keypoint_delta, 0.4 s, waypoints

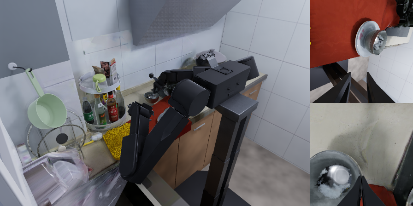R 1 809 1330, -45 89 11, 49 14 86, 2. L -22 723 917, 44 71 55, 47 -71 53, 25. Camera 890, 0 56 83, 100 0 0

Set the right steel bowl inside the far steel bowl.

R502487506498499508494497500 L500501500502496502498502498
